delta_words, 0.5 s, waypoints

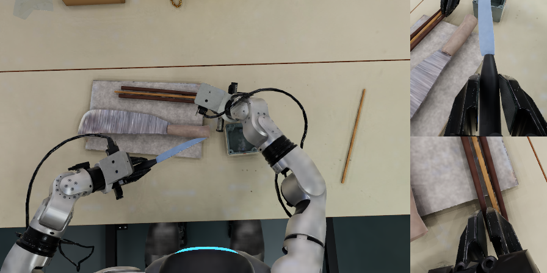R 18 826 231, -48 81 32, 9 -32 94, 6. L -134 755 70, 76 58 30, 37 -1 -93, 20. Camera 850, 0 98 18, 100 0 0

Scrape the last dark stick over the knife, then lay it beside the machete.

R left 1 up 3 away 2 tipaway 1 open 14 L close 20
